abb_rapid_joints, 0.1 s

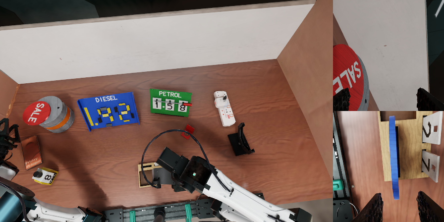R joints 51 66 58 -70 -3 -41, 128 -80 160, 9 18 -98, 100 2 10, 34. L joints 55 115 65 46 61 -74, 396 578 208, 100 -8 -4, 2 -23 97, 60. Camera 49 -50 878, 45 -3 -89, -10 -99 -2
T_ROB_R: MoveAbsJ [51.5,66.2,57.8,-69.8,-2.9,-40.6], vmax, fine, tool0;
T_ROB_R: g_MoveTo 34.1;
T_ROB_L: MoveAbsJ [54.8,115.2,64.8,46.3,60.9,-74.4], vmax, fine, tool0;
T_ROB_L: g_MoveTo 60.5;

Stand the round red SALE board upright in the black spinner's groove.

T_ROB_R: g_MoveTo 33.9;
T_ROB_L: MoveAbsJ [59.2,123.2,72.5,50.1,74.8,-89.1], vmax, fine, tool0;
T_ROB_L: g_MoveTo 59.9;
